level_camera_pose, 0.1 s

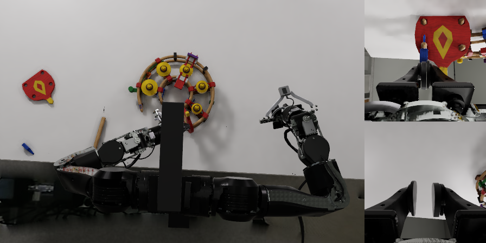R 309 1412 255, -8 89 46, -98 0 -19, 23. L 12 1458 205, 78 50 37, -42 -1 91, 0. Camera 1560, 0 99 15, 100 0 0
R577853314492589546402500481023 L503864301578550537458499591000

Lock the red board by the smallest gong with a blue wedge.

R577853314492589546402501481023 L503865300578551536459500591000
